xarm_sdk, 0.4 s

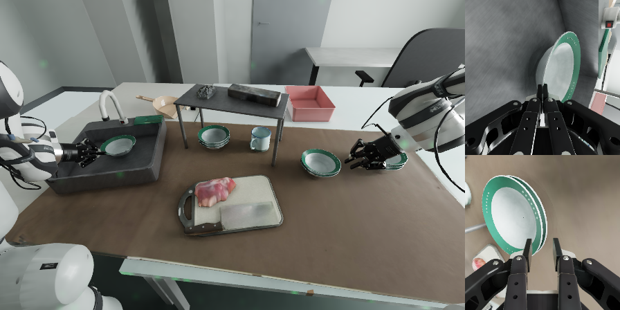R 535 -368 93, 22 52 -82, -33 -75 -57, 30. L 542 684 58, 73 -34 -59, 53 -25 81, 3. Camera -73 3 623, 75 11 -65, 12 -99 -2
right.set_servo_cartesian([535.4, -367.7, 92.6, -145.4, 0.3, -23.3])
right.set_gripper_position(287)
left.set_servo_cartesian([541.8, 684.4, 57.7, 126.1, -0.2, 65.0])
left.set_gripper_position(34)

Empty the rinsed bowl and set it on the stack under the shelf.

right.set_servo_cartesian([535.6, -367.9, 92.6, -145.4, 0.3, -23.3])
right.set_gripper_position(291)
left.set_servo_cartesian([517.4, 681.4, 118.2, 144.2, -0.8, 58.1])
left.set_gripper_position(1)
